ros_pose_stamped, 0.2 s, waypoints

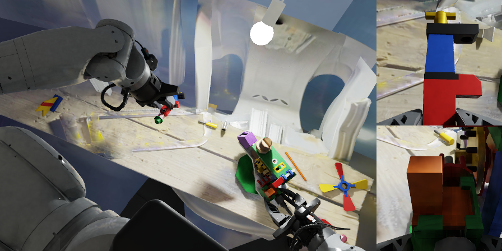R 300 -101 78, 27 82 -51, 95 -31 1, 36. L 300 260 205, 15 -34 -93, 42 -83 37, 20. Camera 78 26 972, 27 19 -94, 59 -81 0
right_pose: {position: {x: 0.2999, y: -0.1008, z: 0.0777}, orientation: {x: -0.702, y: -0.511, z: -0.403, w: 0.289}}
right_gripper: {position: 0.0359}
left_pose: {position: {x: 0.2999, y: 0.2600, z: 0.2049}, orientation: {x: 0.956, y: 0.226, z: 0.037, w: 0.186}}
left_gripper: {position: 0.0203}

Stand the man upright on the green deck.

right_pose: {position: {x: 0.2999, y: -0.1008, z: 0.0777}, orientation: {x: -0.702, y: -0.511, z: -0.404, w: 0.289}}
right_gripper: {position: 0.0000}
left_pose: {position: {x: 0.3131, y: 0.2208, z: 0.2496}, orientation: {x: 0.932, y: 0.277, z: -0.009, w: 0.233}}
left_gripper: {position: 0.0000}
